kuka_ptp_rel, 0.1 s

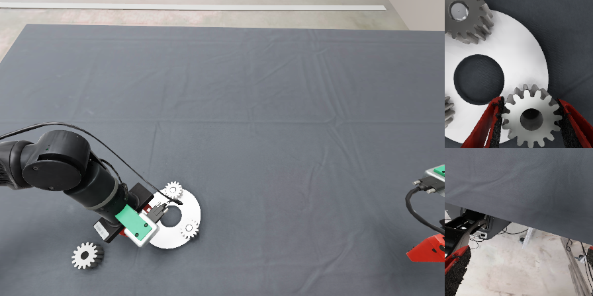R joints 35 114 -20 0 -89 77, 176 -283 184, -13 1 -99, 28 -96 -5, 98. L joints -9 127 -49 16 72 54, 242 210 38, -22 -26 -94, -76 65 0, 42. Camera 157 60 534, 48 -4 -88, -3 -100 3

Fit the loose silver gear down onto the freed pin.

L: PTP_REL {A1 0.54, A2 0.19, A3 -0.40, A4 0.47, A5 -0.14, A6 0.04}
L: GRIP(0.0)
